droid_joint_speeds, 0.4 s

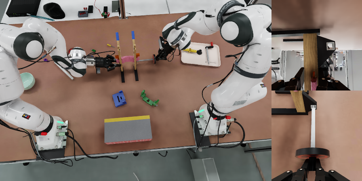R joints 8 21 18 -133 59 155 -122, 461 -234 46, -1 51 -86, 100 5 2, 17. L joints -27 30 -4 -130 -115 116 -17, 408 61 95, 4 -97 -25, 100 4 0, 31. Camera -264 -18 1050, 42 -2 -91, -8 -100 -1

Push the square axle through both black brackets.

[0.03, 0.02, 0.01, 0.02, 0.00, 0.02, 0.04, 1.00, 0.00, 0.00, 0.00, 0.00, 0.00, 0.00, 0.00, 1.00]
